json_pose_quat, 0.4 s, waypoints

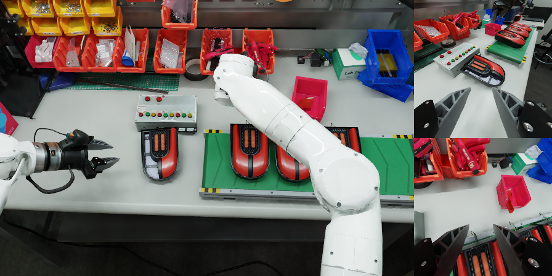R 650 -135 146, 46 -26 -85, -31 -94 12, 45. L 515 273 124, 38 -69 -61, -88 -48 0, 39. Camera -9 -12 965, 56 2 -83, -2 -100 -4
{"right": {"position": [0.650, -0.135, 0.146], "rotation": [0.102, 0.951, -0.138, 0.256], "gripper": 0.045}, "left": {"position": [0.515, 0.273, 0.124], "rotation": [0.223, 0.773, -0.456, 0.379], "gripper": 0.039}}

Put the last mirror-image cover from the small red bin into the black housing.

{"right": {"position": [0.653, -0.200, 0.136], "rotation": [0.097, 0.947, -0.180, 0.246]}, "left": {"gripper": 0.040}}
